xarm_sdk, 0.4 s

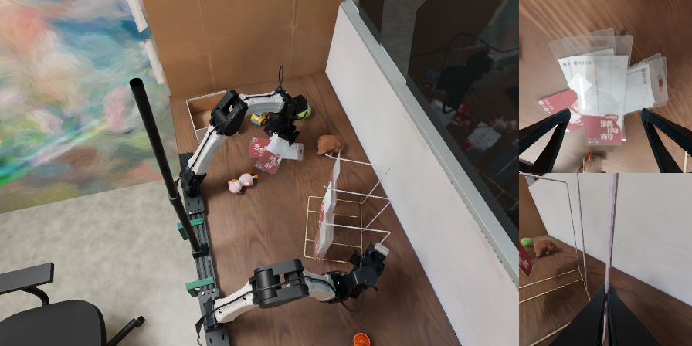R 568 -175 149, 78 61 -16, 62 -79 -1, 3. L 409 389 58, 1 2 -100, 72 -70 -1, 91. Camera 101 -458 1240, 13 51 -85, 97 -24 0
right.set_servo_cartesian([568.4, -175.0, 148.5, -174.7, -80.7, 32.8])
right.set_gripper_position(28)
left.set_servo_cartesian([408.6, 389.0, 57.8, -179.4, -1.1, 45.8])
left.set_gripper_position(846)

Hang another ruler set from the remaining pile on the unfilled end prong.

right.set_servo_cartesian([568.4, -175.0, 148.8, -174.8, -80.8, 32.9])
right.set_gripper_position(0)
left.set_servo_cartesian([398.0, 390.6, 45.6, -179.3, 1.4, 47.3])
left.set_gripper_position(850)
